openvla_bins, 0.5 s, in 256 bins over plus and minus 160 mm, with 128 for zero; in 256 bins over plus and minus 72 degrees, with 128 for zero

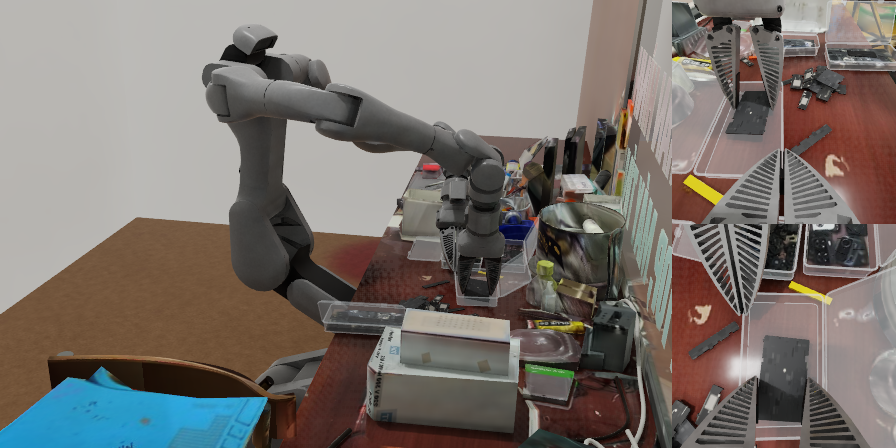R 332 150 1834, 4 81 59, 99 5 -13, 55. L 296 109 1936, -8 91 -42, -99 -4 11, 2. Base. Camera 796, 0 -94 -34

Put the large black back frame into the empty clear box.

128 132 125 128 128 127 148 128 128 128 128 128 128 0 128 128 128
